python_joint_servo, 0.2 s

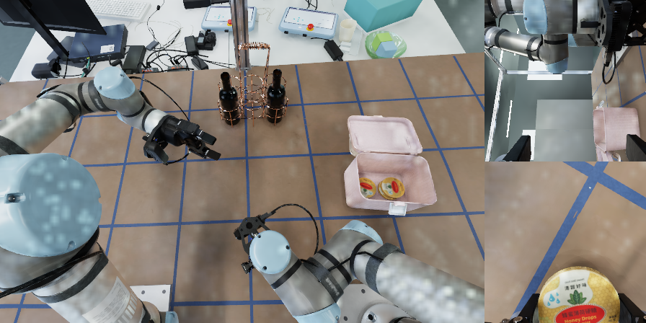R joints 128 -86 141 -145 -91 8, 200 -43 27, -1 0 -100, 50 -87 0, 72. L joints -84 -122 -86 -150 35 -92, 460 74 255, -47 -89 0, 0 0 -100, 88. Camera 183 -16 789, 41 4 -91, -2 -100 -5
right.servo_j([2.229, -1.496, 2.453, -2.537, -1.580, 0.147])
right.gripper.move(0.072)
left.servo_j([-1.462, -2.137, -1.504, -2.620, 0.617, -1.613])
left.gripper.move(0.088)

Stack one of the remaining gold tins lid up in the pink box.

right.servo_j([2.229, -1.512, 2.447, -2.518, -1.580, 0.146])
right.gripper.move(0.032)
